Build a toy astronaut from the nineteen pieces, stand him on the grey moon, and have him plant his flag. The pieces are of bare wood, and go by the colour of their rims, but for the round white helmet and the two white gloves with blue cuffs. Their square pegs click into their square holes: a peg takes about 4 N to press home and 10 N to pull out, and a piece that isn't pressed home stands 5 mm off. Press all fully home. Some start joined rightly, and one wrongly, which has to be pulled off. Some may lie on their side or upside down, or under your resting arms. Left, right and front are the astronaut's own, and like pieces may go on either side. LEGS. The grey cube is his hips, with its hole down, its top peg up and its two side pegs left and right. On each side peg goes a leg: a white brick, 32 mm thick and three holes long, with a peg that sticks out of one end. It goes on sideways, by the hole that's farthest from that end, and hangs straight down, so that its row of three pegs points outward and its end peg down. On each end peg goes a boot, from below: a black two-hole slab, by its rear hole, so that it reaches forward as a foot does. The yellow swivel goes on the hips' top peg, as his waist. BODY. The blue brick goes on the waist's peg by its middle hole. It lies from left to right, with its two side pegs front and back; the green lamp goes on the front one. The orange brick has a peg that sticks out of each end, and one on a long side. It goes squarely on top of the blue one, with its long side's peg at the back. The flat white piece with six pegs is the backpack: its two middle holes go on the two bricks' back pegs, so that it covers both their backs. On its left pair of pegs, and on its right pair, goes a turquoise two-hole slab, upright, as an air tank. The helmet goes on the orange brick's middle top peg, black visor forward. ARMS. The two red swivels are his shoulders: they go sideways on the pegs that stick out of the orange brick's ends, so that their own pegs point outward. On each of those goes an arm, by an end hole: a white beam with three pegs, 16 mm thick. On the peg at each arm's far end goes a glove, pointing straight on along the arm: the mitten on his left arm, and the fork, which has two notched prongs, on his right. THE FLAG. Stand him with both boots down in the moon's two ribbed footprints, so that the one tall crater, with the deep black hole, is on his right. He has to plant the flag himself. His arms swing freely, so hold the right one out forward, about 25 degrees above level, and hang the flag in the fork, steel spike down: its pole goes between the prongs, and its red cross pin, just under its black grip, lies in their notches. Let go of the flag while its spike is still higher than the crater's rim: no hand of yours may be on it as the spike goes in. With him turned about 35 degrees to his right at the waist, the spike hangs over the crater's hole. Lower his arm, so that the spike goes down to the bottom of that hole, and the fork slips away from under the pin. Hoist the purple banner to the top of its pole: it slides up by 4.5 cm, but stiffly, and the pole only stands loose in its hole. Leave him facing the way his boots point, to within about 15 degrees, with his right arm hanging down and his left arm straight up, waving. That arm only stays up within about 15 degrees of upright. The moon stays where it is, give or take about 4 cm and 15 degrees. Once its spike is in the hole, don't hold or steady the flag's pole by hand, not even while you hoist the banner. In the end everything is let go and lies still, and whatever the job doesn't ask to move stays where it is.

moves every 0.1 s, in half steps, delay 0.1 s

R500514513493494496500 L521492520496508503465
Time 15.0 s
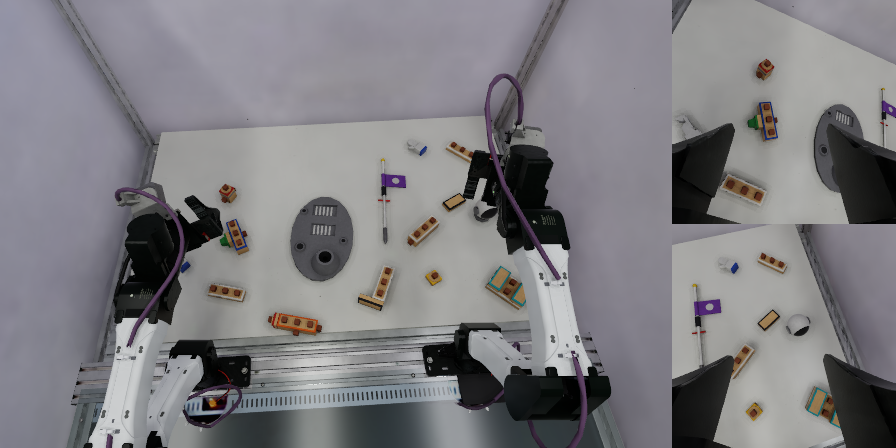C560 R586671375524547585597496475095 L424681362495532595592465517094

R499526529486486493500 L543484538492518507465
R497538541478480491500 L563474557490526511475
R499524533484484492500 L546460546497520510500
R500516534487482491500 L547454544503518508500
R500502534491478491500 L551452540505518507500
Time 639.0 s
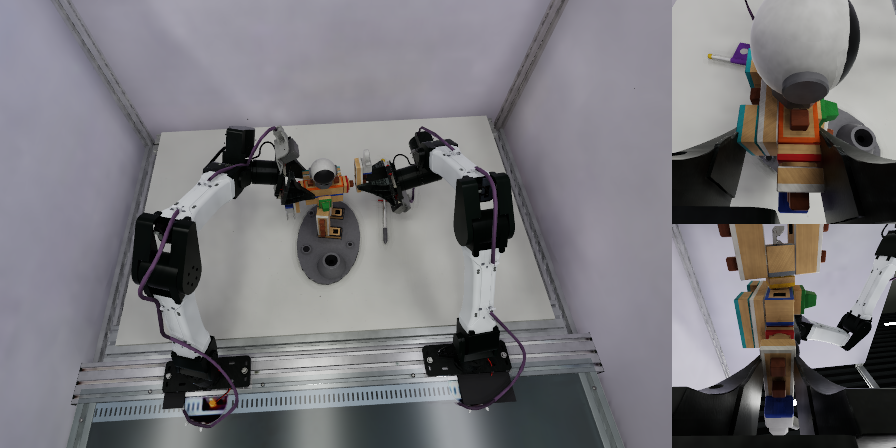C560 R514700396405528486513496401031 L486699396596527512513495401063

hold
hold
hold
hold
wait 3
R498502495
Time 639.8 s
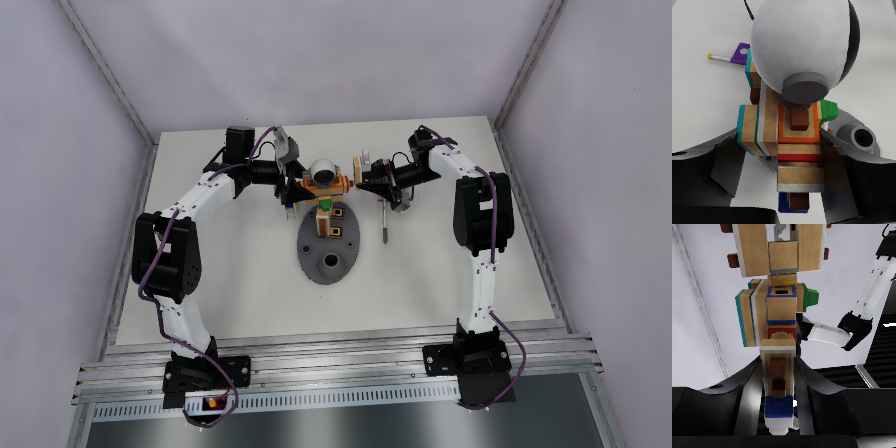C560 R514699396405528486514496401031 L486699396596527512513495401063

R495502493499500497490
R492502494
R488500492
R488500492
R488498492
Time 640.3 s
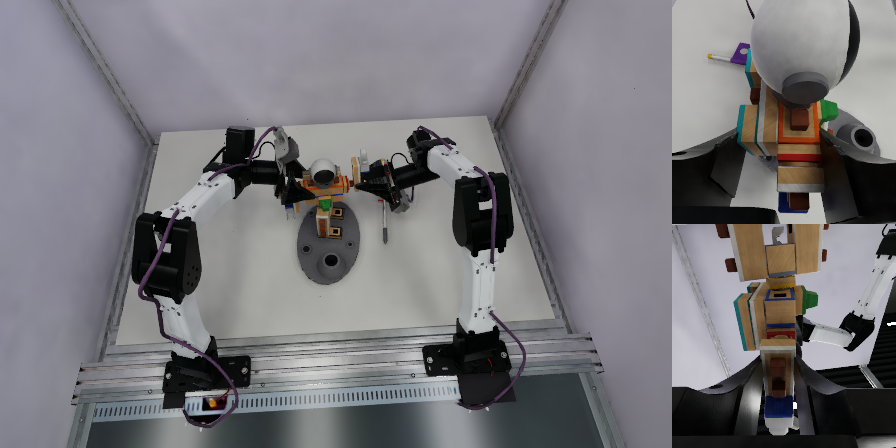C560 R513700396405529485513493401031 L486699396596527512513495401063

R490494493
R491492491
R491490491506498501490
R492490489506498501490
R492490489506498501490
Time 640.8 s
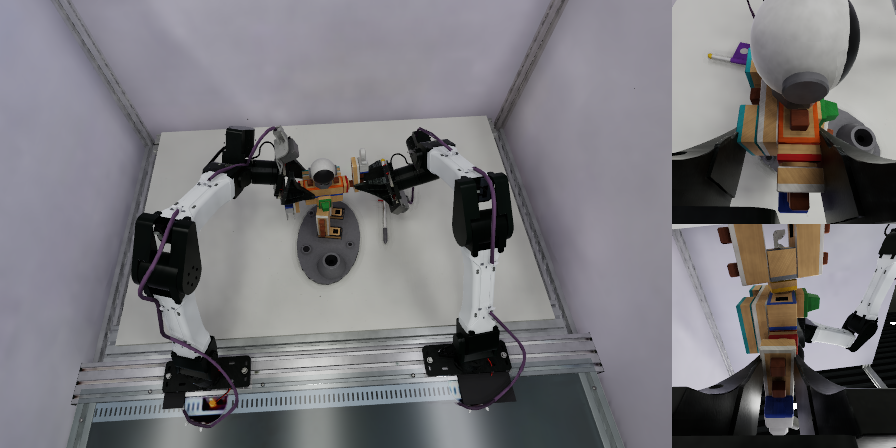C560 R513701397405529486512491401031 L486699396596527512513495401063

R492490489506498501490
R492488489506498501490
R491486491506498501490
R493484492506498501490
R493486492
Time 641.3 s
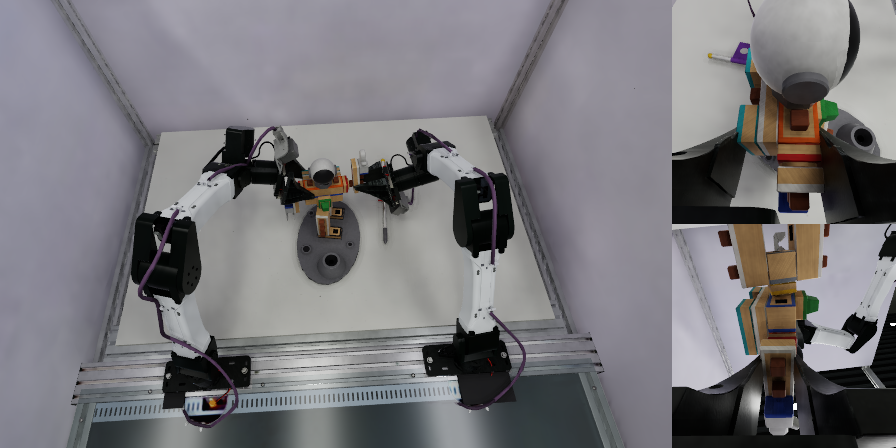C560 R513701396405529486512492401031 L485699396596527512514495401063

R494488495
R496494495
R496498498
R496498498
R496498498
R496498498
R496498498
R496498498
R496498498
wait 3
R493490496504498502490
R490482497509500505490
R489480499501500503490
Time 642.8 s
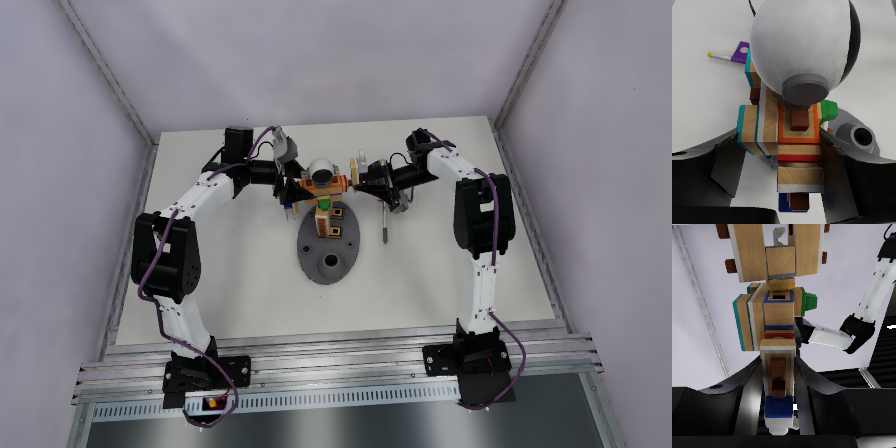C560 R512700396405530487512495401031 L485699396596527512514495401063

R490480502493500501490
R492478498499498502490
R493476496511498506490 L504498500
R493476501504498505490 L504498500
R494476503495498504490 L504498500
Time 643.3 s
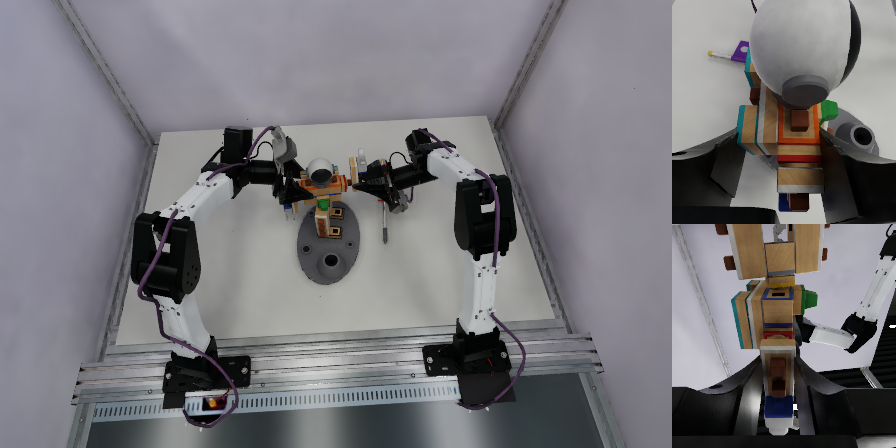C560 R512699396405529487512494401031 L485700396595527512514494401063

R494476499500498504490 L504498500
R493476496506498505490 L506498501
R496488500505498503490 L506498501
R496494500 L506498501
R495500502502498501490 L506498501
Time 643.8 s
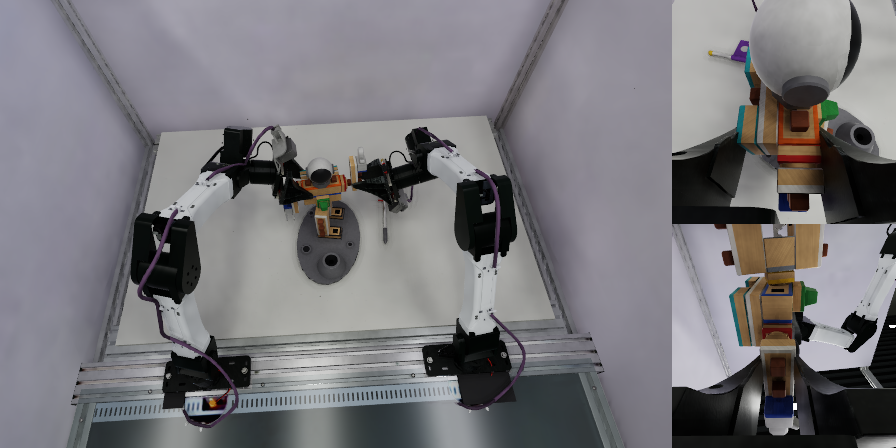C560 R511698396405529487512494401031 L484700396595527512514494401063

R495504502 L506498501
R495508502 L506498501
R495508502 L506498501
R495508502 L506498501
R496508503 L506498501
R496508503 L506498501
R496508503 L506498501
R495508502 L506498501
R495508502 L506498501
R496508503 L506498501
R495508502 L506498501
R495508502 L506498501
R495508502 L506498501
R495508502 L506498501
R495508502 L506498501
R493510505505498498490 L506498501
R490510511508496497490 L506498501
R489514512500496496490 L506498501
R489518512492498494490 L506498501
R491518513500498496490 L506498501
R493520514507498499490 L507498499
R493526514499498497490 L507498499
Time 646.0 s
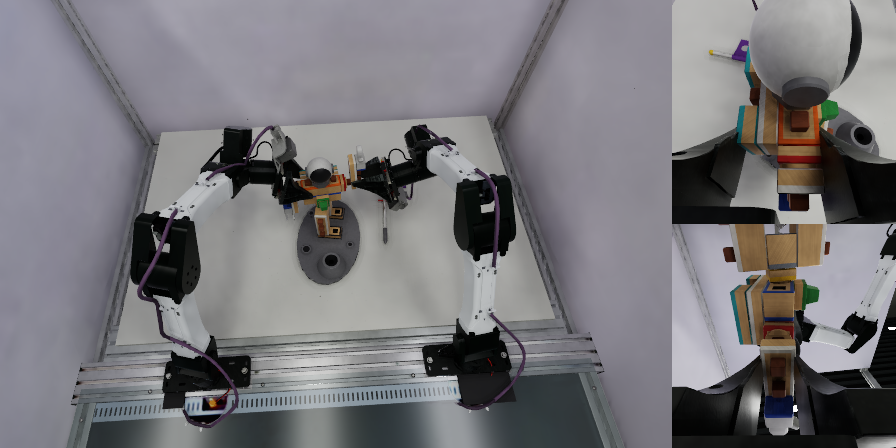C560 R511697396406531487512495401031 L484700396595527513515494401063

R493532514491498495490 L507498499
R493528514497498496490 L507498499
R493522514505498498490 L507498499
R494520508505498498490 L508498497
R494518503501498498490 L508498497
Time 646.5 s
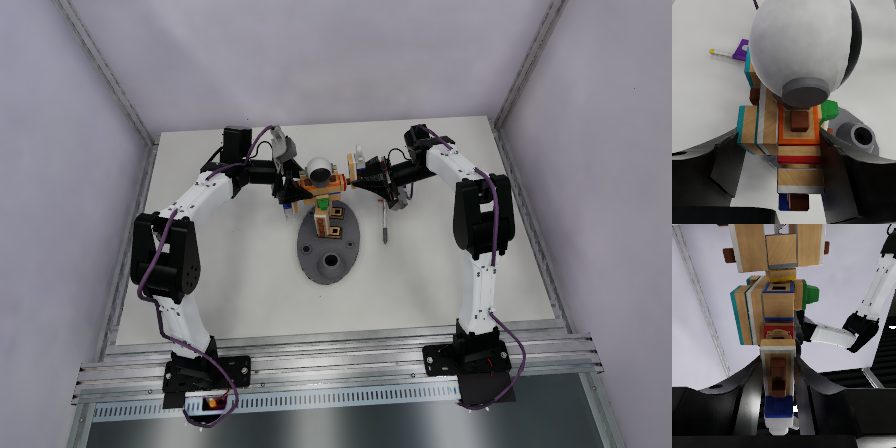C560 R511697397406531486512493401031 L484700396595528513515494401063

R494516499 L508498497
R493514496 L508498497
R493514496 L508498497
R495514497 L508498497
R493514496 L508498497
R493514496 L507498499
R493514496 L508498497
R495514497 L508498497
R495514497 L508498497
R495514497 L507498499
R493514496 L508498497
R493514496 L507498499
R495514497 L508498497
R495514497 L508498497
R495514497 L508498497
R493520501514496498490 L507498499
R490526506528496499490 L508498497
R489530503520496497490 L508498497
R491534500505496494490 L508498497505504498490
R491536504506498492490 L510498498505504498490
R491540509513498493490 L510498498505504498490
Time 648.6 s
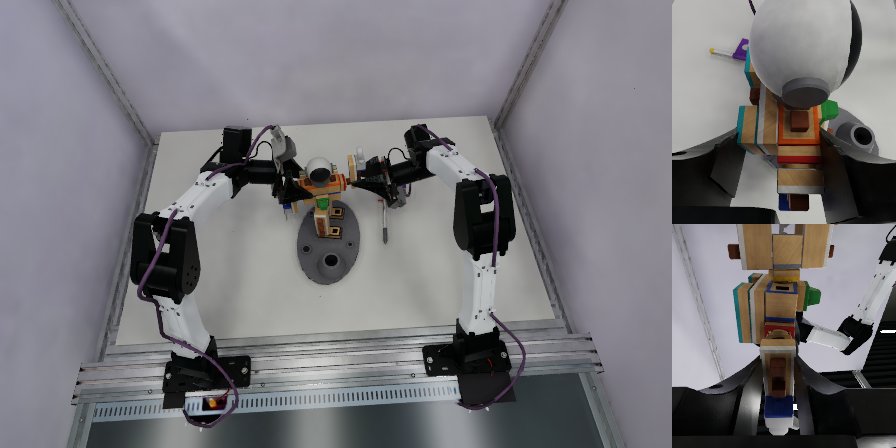C560 R511697397405530488513500401031 L484700396595528513516493401063

R491544504505498491490 L510498498505504498490
R491548500495498488490 L510498498505504498490
R494548503497500489490 L510498498505506498490
R493548510505500491490 L510498498505506498490
R493536505502498492490 L510498498505506498490
R491526500501498494490 L510498498505506498490
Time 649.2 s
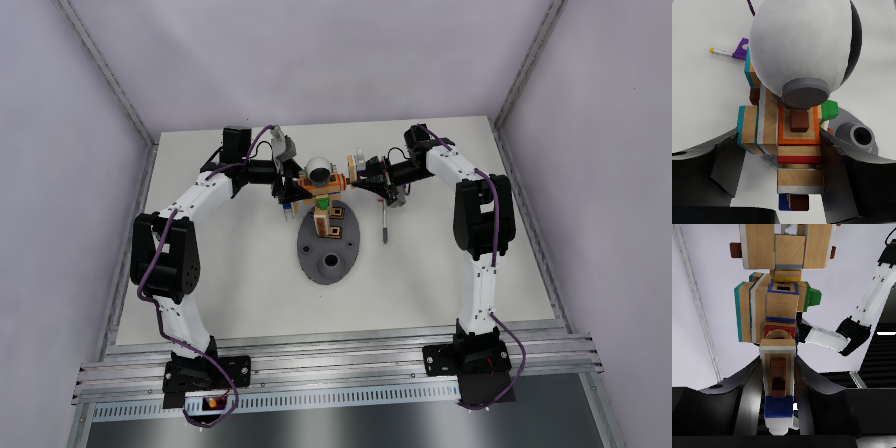C560 R510697397405530488513503401031 L484700396595528513516493402063

R491518500 L510498498505506498490
R492512498500498496490 L510498498505506498490
R492512498 L510498498505506498490
R492512498 L511498497505506498490
R492512498 L510498498505506498490
R492512498 L510498498505506498490
R492512498 L510498498505506498490
R492512498 L510498498505506498490
R492512498 L510498498505506498490
R492512498 L510498498505506498490
R492512498 L510498498505506498490
R492512498 L510498498505506498490
R492512498 L510498498505506498490
R492512498 L510498498505506498490
R492512498 L510498498505506498490
R508508502508498497490 L510498498505506498490
R522506505513498497490 L510498498505506498490
R532504508517498498490 L510498498505506498490
R533502510515498497490 L510498498505504498490
R537502515510500498490 L509498500
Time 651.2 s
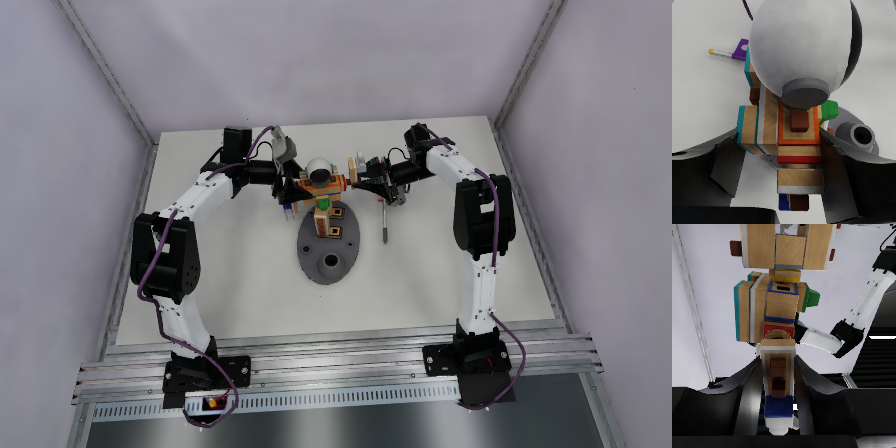C560 R511697396406531488516508402031 L484700396595528513515494401063

R540504518505502498490 L506498501
R531510518 L504498502
R521514520
R514516521497506501490 L498496504
R508518520497506501490 L498496504
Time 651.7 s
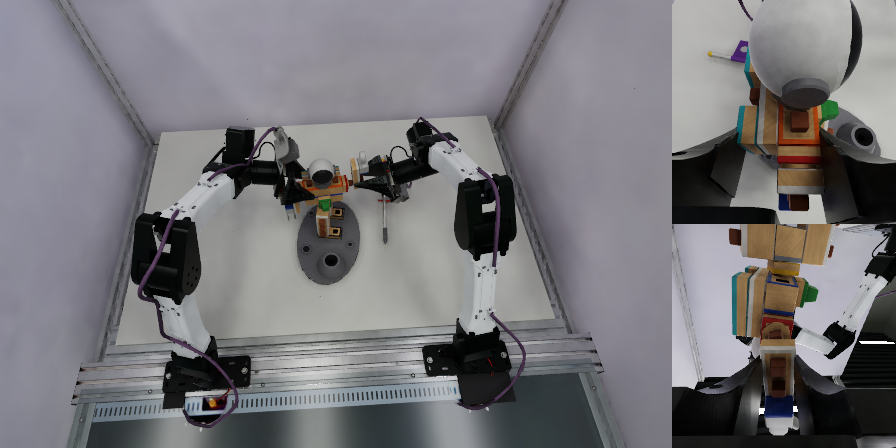C560 R512695395406532487518512402031 L485700396595528512514495401063

R502518517497506501490 L499496502
R505518516497506501490 L497498501
R506518514
R507518513500504496490
R508518511498504495490
